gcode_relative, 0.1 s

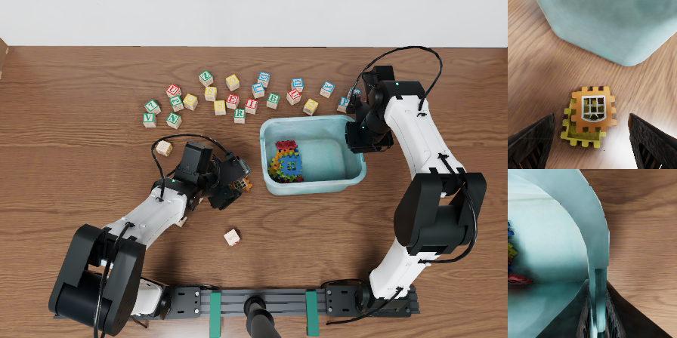R 364 -244 103, -1 1 -100, 6 -100 -1, 13. L 294 74 49, 32 -54 -78, -87 -50 0, 69. Camera 20 37 893, 35 -2 -94, -1 -100 2

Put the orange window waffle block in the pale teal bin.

T1 G91 G1 X0.0 Y0.0 Z0.0 A0.0 B0.0 C0.0 S5.7
T2 G91 G1 X1.3 Y-2.3 Z-3.7 A0.2 B-0.2 C0.3 S69.9
